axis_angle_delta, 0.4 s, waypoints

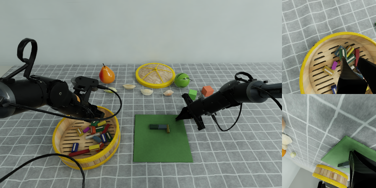R 381 -130 19, 10 60 -79, -89 -30 -34, 0. L 340 194 94, 39 -12 -91, -32 -95 -1, 27. Camera 4 27 507, 73 -1 -68, -1 -100 0

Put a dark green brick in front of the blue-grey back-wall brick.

left position: 1.5 0.1 -4.3; rotation: -0.43 -0.76 0.49 1.4; gripper: 2.7
